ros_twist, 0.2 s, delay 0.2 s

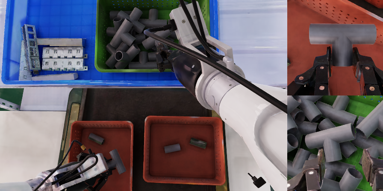R 721 1 397, 66 30 -69, 42 -91 1, 42. L 428 170 131, 24 -43 -87, -86 -51 2, 23. Camera 455 18 896, 26 8 -96, 6 -100 -6

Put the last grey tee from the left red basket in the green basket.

right_twist: {linear: {x: -0.042, y: -0.028, z: 0.038}, angular: {x: 0.03, y: -0.05, z: 0.09}}
right_gripper: {position: 0.043}
left_twist: {linear: {x: 0.048, y: -0.017, z: 0.119}, angular: {x: -0.12, y: 0.01, z: 0.08}}
left_gripper: {position: 0.000}
